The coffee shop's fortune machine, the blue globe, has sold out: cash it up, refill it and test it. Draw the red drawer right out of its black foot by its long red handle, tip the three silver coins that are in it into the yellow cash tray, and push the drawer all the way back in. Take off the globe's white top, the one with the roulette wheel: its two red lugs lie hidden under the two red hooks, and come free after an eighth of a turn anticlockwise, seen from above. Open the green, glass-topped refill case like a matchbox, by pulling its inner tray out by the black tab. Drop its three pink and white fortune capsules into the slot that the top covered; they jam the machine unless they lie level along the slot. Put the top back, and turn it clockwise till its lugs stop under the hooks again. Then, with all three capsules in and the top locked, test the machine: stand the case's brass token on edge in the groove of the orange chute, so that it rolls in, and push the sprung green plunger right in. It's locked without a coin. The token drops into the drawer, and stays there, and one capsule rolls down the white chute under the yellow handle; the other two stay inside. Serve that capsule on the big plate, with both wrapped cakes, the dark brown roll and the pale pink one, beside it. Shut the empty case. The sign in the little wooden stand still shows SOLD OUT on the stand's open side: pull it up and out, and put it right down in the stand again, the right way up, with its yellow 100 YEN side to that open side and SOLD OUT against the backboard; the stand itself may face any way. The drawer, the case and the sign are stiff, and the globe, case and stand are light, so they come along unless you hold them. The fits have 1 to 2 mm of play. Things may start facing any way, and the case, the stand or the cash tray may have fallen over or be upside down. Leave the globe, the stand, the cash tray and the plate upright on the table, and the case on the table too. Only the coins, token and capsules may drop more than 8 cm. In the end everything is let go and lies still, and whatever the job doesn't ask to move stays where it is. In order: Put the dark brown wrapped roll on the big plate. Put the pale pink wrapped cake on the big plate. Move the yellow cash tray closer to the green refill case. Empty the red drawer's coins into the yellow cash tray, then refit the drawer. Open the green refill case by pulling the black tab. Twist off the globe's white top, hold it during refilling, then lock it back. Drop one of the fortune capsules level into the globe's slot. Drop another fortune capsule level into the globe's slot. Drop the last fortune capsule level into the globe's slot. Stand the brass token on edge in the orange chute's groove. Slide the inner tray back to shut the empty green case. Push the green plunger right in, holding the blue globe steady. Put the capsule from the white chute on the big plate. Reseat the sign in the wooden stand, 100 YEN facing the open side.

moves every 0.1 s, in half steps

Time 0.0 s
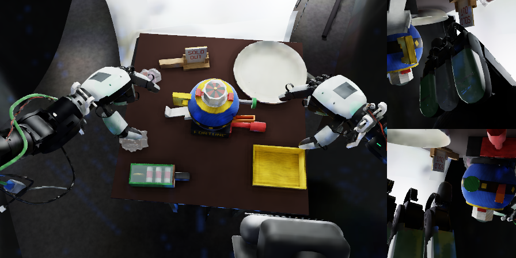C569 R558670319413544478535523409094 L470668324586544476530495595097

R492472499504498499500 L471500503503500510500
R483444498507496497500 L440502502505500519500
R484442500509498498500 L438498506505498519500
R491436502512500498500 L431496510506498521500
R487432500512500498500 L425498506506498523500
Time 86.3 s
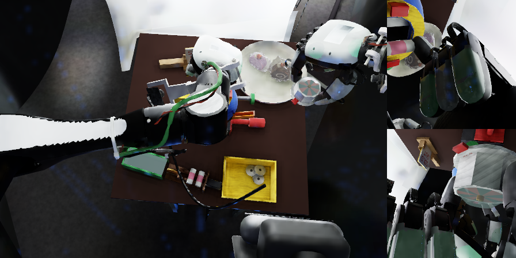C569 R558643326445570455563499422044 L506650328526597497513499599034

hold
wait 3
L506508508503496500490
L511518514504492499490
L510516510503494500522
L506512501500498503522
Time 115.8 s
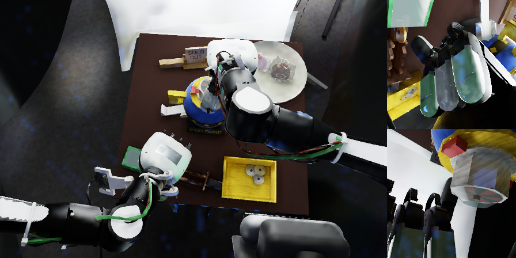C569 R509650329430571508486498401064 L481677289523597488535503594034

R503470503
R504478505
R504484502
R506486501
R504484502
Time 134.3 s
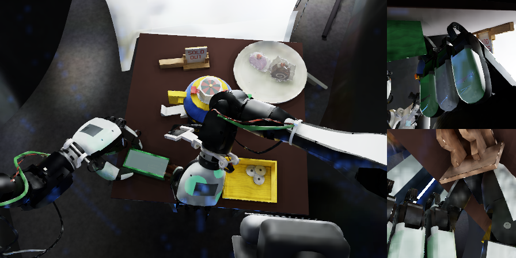C569 R498685290532594511525480595015 L461685300582552476529499596047

R439500510 L521500494
R445502508 L518500493
R454502506 L514502492
R460502504 L512502493
R468502502 L512502493
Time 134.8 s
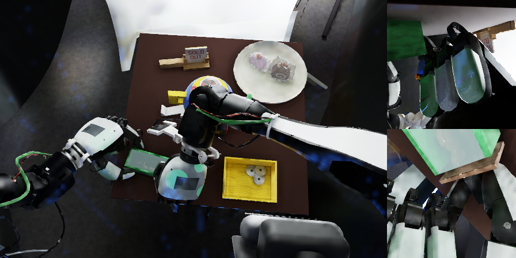C569 R489685293532594512525480595015 L462685300582552476529499596047

R473502501 L512502493
R474502500 L512502493
R471502503 L512502493
R467502504 L512502493
R461502503502498506490 L512502493
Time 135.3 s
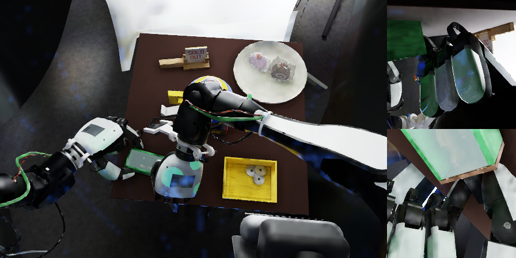C569 R489685293534593510523481595015 L462685300582552476528499596047

R464502503503500507490 L512500493
R464502503506500508490 L512500493
R464502503506500508490 L512502493
R464502503506500511490 L512502493
R464502503506500511490 L512500493
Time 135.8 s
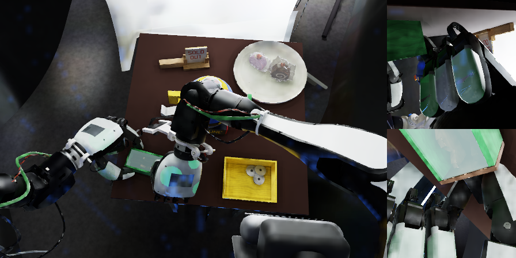C569 R489685293536593510522481596015 L462685300582552476528499596047

R465502505506500511490 L512500493
R465502505506500511490 L512502493
R464502503506500511490 L512502493
R477502500506500511490 L508500494
R489502496506500511490 L505500493
R489502499506502511524 L505502493497502497521
R487502500503502507524 L506502495497502497521
R487502500504502505517 L506502495497502497514
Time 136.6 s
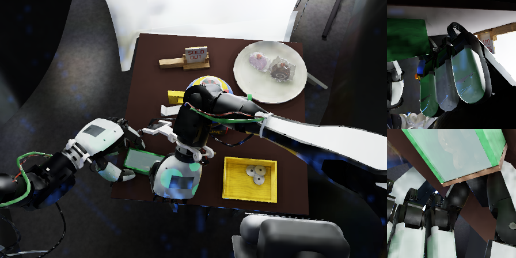C569 R487686293531594512524480595024 L463685299583550475529500596053

R494500499501500502512 L502500496500500500510
R496498501501498502508 L500500500500500500507
R498498501500500500506 L500498500500500500506
R497498500500500500505 L500500500500500500505
R497498500501500502505 L499500498500500500505
R497498500501498502505 L499500498500502500505
R496468501500500503500 L493484501500502500505
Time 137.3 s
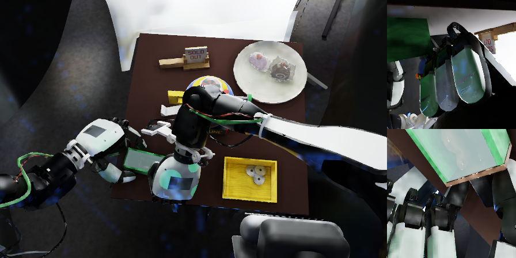C569 R487686292531594512524480595029 L463685299583550475529500596058

R494440502501504504500 L485470504500500500505
R495420509503508510512 L479468509
R504418517504512515512 L479472509
R512424521504514515510 L483476504
R517426525507516515516 L488484502
